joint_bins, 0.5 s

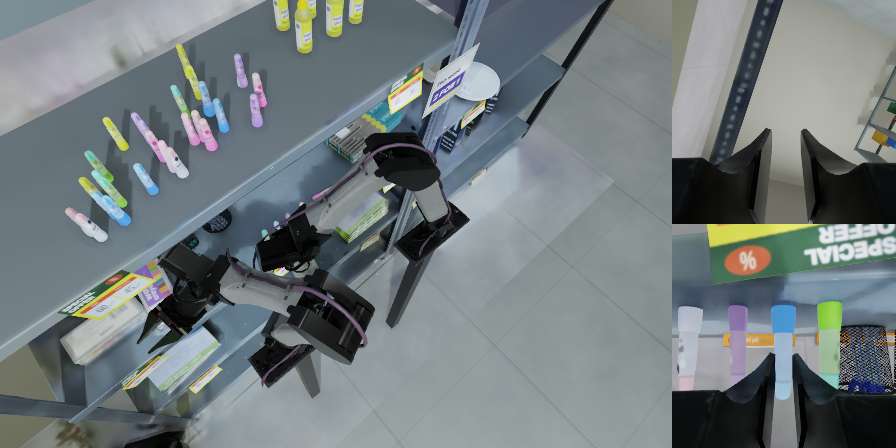R joints 71 113 70 -38 34 -106, 238 94 49, 57 -5 -82, 9 100 0, 13. L joints 25 58 29 -24 -46 109, 152 459 151, 9 82 -56, -91 -16 -38, 24. Camera -228 296 967, 37 -31 -87, -64 -77 0

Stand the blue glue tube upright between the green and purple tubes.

128 128 128 130 128 128 78 128 128 128 128 128 128 68
